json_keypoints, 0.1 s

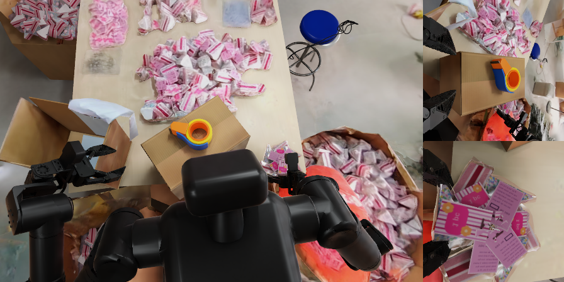R 208 -320 16, 36 8 -93, -4 -99 -10, 75. L 270 292 450, 31 -64 -70, -90 -44 1, 64. Camera 3 27 1342, 30 -4 -95, -15 -99 0
{"right": {"points": [165.2, -328.8, 128.0, 209.9, -272.2, 20.9, 206.3, -366.9, 11.7]}, "left": {"points": [233.6, 368.5, 535.0, 232.7, 273.3, 450.7, 308.2, 310.2, 450.0]}}

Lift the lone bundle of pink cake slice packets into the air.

{"right": {"points": [167.8, -327.7, 133.1, 211.9, -291.6, 24.1, 209.8, -345.5, 18.9]}, "left": {"points": [233.4, 368.4, 534.9, 232.8, 273.3, 450.5, 308.1, 310.2, 450.1]}}
